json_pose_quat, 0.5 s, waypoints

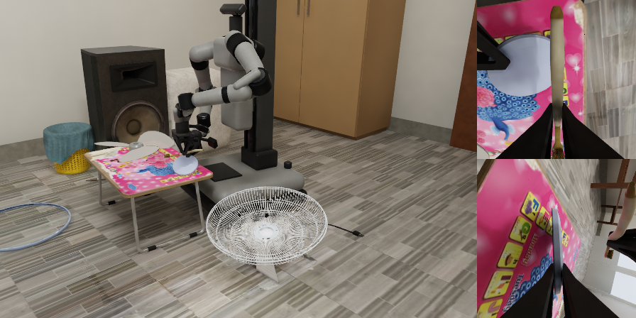R 320 89 350, 60 64 -48, 33 35 88, 9. L 368 157 397, -2 -1 -100, 5 100 -1, 9. Base. Camera 990 1697 968, -47 -81 -34, -87 50 0
{"right": {"position": [0.320, 0.089, 0.350], "rotation": [0.188, 0.317, 0.800, 0.473], "gripper": 0.009}, "left": {"position": [0.368, 0.157, 0.397], "rotation": [0.009, -0.025, -1.000, 0.005], "gripper": 0.009}, "base": [0.000, 0.000, 0.000]}

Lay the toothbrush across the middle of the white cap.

{"right": {"position": [0.314, 0.080, 0.319], "rotation": [0.158, 0.330, 0.846, 0.388], "gripper": 0.020}, "left": {"rotation": [0.009, -0.026, -1.000, 0.005], "gripper": 0.000}}
